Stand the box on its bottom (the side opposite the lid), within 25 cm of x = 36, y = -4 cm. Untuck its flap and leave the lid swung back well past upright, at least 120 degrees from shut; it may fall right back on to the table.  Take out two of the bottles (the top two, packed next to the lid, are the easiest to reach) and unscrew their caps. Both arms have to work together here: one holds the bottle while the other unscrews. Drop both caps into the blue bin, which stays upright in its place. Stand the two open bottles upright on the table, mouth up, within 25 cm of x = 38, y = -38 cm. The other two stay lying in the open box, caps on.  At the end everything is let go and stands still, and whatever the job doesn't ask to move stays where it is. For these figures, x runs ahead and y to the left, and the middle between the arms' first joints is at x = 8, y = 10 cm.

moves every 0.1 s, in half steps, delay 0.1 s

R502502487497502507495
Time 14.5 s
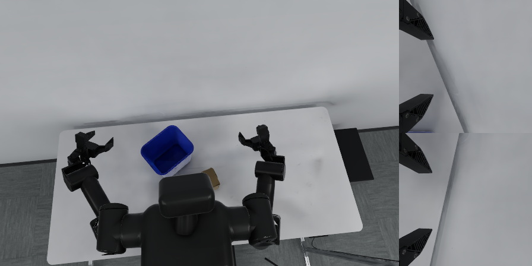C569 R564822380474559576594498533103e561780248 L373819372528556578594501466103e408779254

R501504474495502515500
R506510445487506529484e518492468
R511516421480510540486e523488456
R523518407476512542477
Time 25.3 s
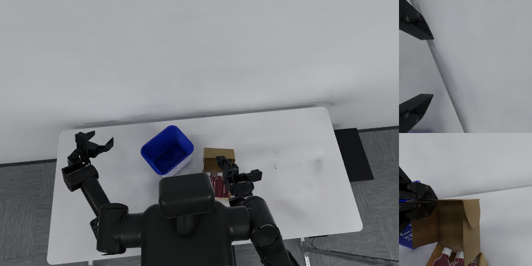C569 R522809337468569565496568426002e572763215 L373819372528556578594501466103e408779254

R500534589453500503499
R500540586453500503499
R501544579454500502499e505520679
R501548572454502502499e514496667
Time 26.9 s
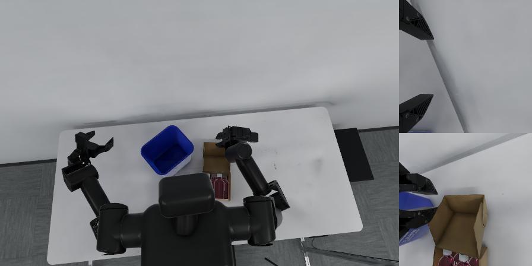C569 R523825361466593515495514401027e572775273 L373819372528556578594501466103e408779254

R512458481500484500519
R513456467501470497515e577458512
R515474456500454493513e585448514
R507494446499438491506
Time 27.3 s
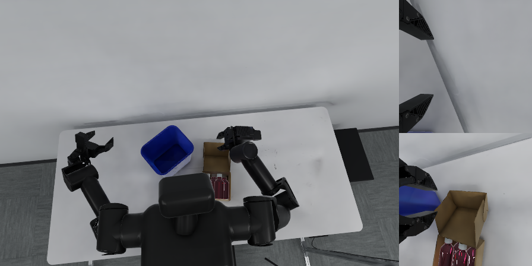C569 R524818355464593508511513401045e581770274 L373819372528556578594501466103e408779254

R504504441498434492506
R505504439497436490500
R506504440497436490505e549442536
R504504441498434492500
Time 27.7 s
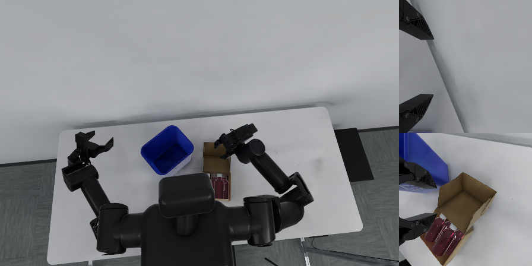C569 R523818342469594490556510418052e592761278 L373819372528556578594501466103e408779254

R508504444498434492505
R504504441496436493500e521446550
R506506445498436492505e514448555
R506506448499438491500
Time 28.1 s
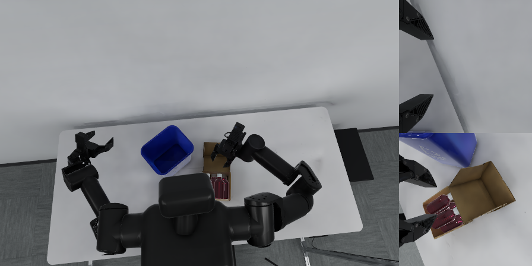C569 R523819329481595475589505454057e597751286 L373819372528556578594501466103e408779254

R504518449498444492500
R502528450499450494500
R499554456500468496500
R498576462499484498500
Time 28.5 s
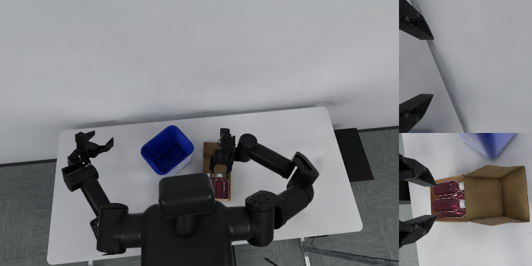C569 R524825318497596471600501493060e596748293 L373819372528556578594501466103e408779254

R501568467497494499500e495498510
R502548473e498488515
R510520497
R505506501
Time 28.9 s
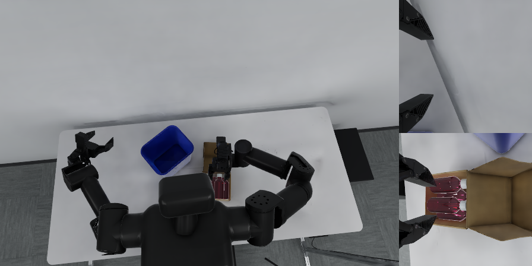C569 R523835312498595469600501496060e595748294 L373819372528556578594501466103e408779254

hold
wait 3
R503510498
R503520493
R508542481498500497500
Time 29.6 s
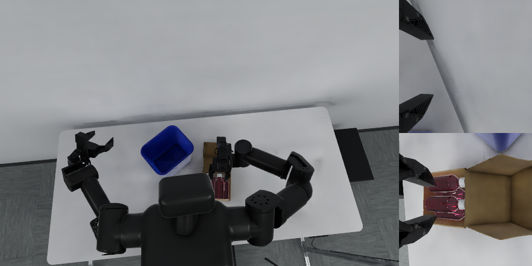C569 R524837313498595470600500495060e595748294 L373819372528556578594501466103e408779254

R509560472e494506501
R506566464496502498500e495508499
R513564471
R506556475
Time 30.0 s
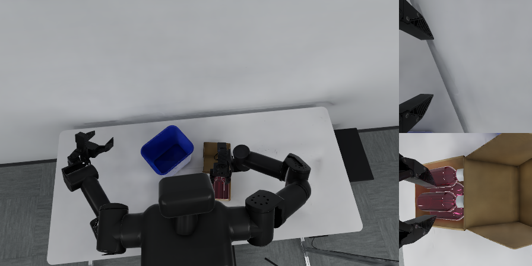C569 R526848309499595470600499494060e593750294 L373819372528556578594501466103e408779254

R502550473
R498544478
R498540478
R500528484
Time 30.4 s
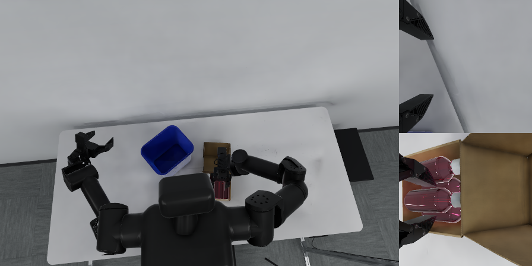C569 R526858305500595469600498494060e591753293 L373819372528556578594501466103e408779254

R499518487
R499508494500500500460
R499504494500500500460
R499502494500500500460
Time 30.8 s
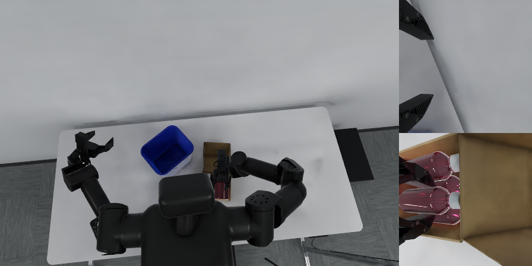C569 R526861304500595469600498494050e590755293 L373819372528556578594501466103e408779254

R499502494500500500460
R500502496498500501460
R500500496
hold
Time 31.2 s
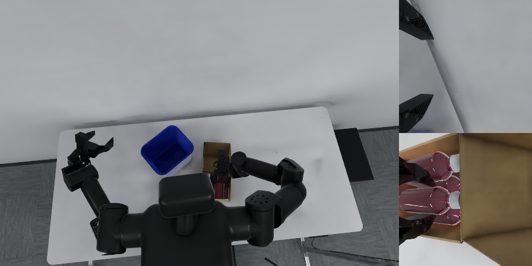C569 R526862304500595469600498494050e590755292 L373819372528556578594501466103e408779254

hold
R500490500 L503486498504502502500
R499478503 L505472497506506506500
R501444509 L512440493512512512500
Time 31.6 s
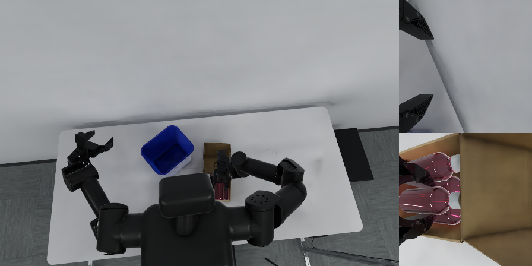C569 R526860303500595468600498494050e591754292 L374816372528555579593503464103e408779252

R500416516 L514416489518514517500e480494456
R497406534511488498490 L533418480522516522500e486494438
R496404544519478496490 L552436471522520524500
R489410560527462495490 L585464463521522523492
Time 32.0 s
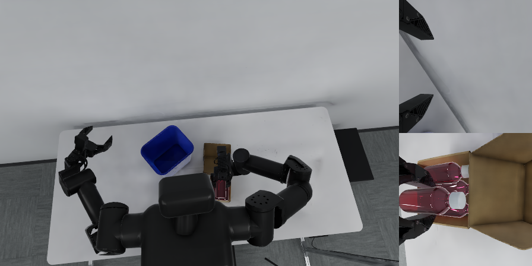C569 R527845305504596471600496500050e595749293 L379800370530547583588521457103e407779244

R490418573537448492490 L604482459522520522492
R485424577539444491490 L618498452521520520487e522486405
R483426573537444492490e481454558 L623504449521520520491e507474403
R486436574539444491490e483446557 L626510445518522522488
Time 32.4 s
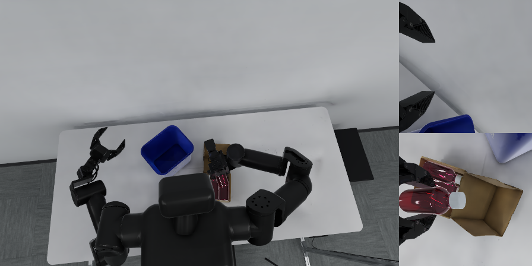C569 R525829318516599498593486533050e593744300 L400794363535536587576544452093e412778230

R491438578539442488490 L627508447518522522492
R488448573538442489490 L626502450520522521489e493468434
R488456573538444489490 L624502451521522520492e478462441
R488462570538444489490e491458528 L629506446521524523488
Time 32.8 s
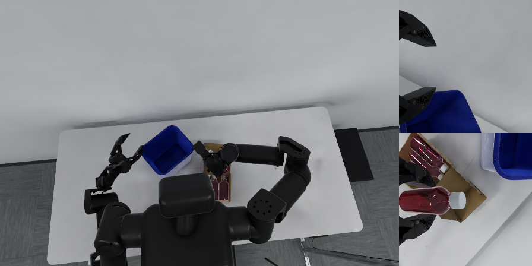C569 R524818334518593533570465562050e590736308 L425793355542528586559564451081e414773216

R487466568538444489490e498456524 L628502449520522521491
R493466570537444487490 L625496453520520518488e489476469
R491470566535444488490 L624494454521520520492e481478476
R493470565537444487490 L630498448521524523489
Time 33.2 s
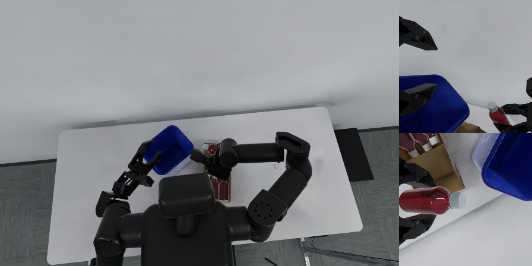C569 R521812348504578562537441572050e590730311 L450792346550522584540580456068e413768209

R494470560537444487490 L627492451521522520492
R496472559535446488490 L620494467523522519490
R497472560537444487490 L616496479522522517493e494512520
R498472562536442486490 L603502508522520517494e485528549
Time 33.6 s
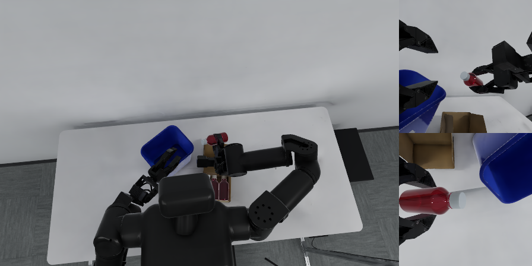C569 R518806362482560578506422562050e596724308 L475792337560517578518592465057e414768208

R501474560537442485490 L598508527523520519500
R511482549528458485490e521452485 L583512553522516517500
R521496532514478489490e513476487 L573512568519516516500
R508494516508492498490 L550506556514512512500e492530587
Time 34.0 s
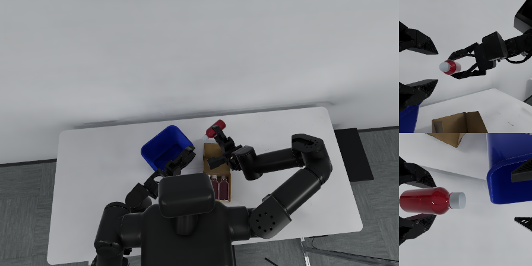C569 R516802371457545578480411540050e600713306 L495796345568516572499598479053e414775222

R506496510 L534500540510508505500e483516564
R500496504 L516502516507504503500
R500496504 L504500507
R500496504
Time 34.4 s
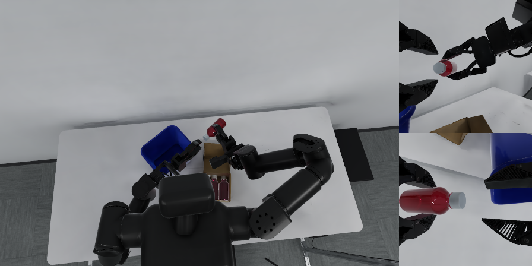C569 R517802372457544579479410539050e601712306 L499796350570514570496599484053e414779232

R500496504
R500496504
R499496503
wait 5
L505502509
L509504515
L521504534
